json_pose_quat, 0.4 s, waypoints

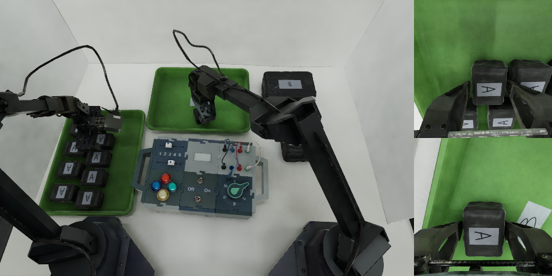R 448 36 23, -1 0 -100, 94 33 -2, 57. L 341 383 33, 0 1 -100, -100 0 0, 58. Camera -3 0 746, 44 3 -90, 1 -100 -2
{"right": {"position": [0.448, 0.036, 0.023], "rotation": [0.005, -0.579, -0.815, 0.006], "gripper": 0.057}, "left": {"position": [0.341, 0.383, 0.033], "rotation": [0.000, -0.707, 0.707, 0.003], "gripper": 0.058}}

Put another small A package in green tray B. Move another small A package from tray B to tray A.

{"right": {"position": [0.448, 0.039, 0.036], "rotation": [0.002, -0.575, -0.818, 0.001]}, "left": {"position": [0.342, 0.383, 0.042], "rotation": [0.001, -0.707, 0.708, 0.003], "gripper": 0.057}}
